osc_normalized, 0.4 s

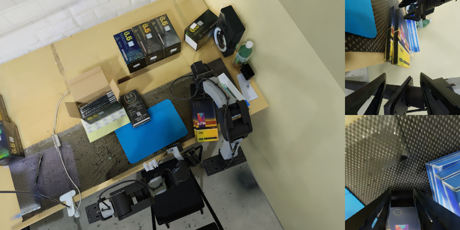R 360 -308 43, 10 -1 -99, -26 -97 -1, 47. L 102 -187 55, 49 -82 -30, -11 -40 91, 68. Camera 40 -47 1139, 23 -8 -97, -36 -93 -1

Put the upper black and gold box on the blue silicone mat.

[0.000, 0.000, 0.000, 0.000, 0.000, 0.000, 0.06, 0.032, -0.178, -0.091, -0.084, 0.035, -0.084, -0.39]
